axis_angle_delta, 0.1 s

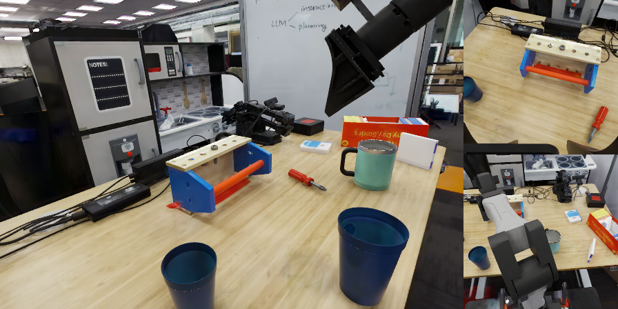R 385 137 253, 72 22 -66, 28 -96 -1, 62. Camera 238 587 342, 61 -71 -36, -77 -64 -5

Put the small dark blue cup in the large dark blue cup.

position: 0.5 2.4 -2.8; rotation: -0.13 0.91 0.40 3.4; gripper: 5.4
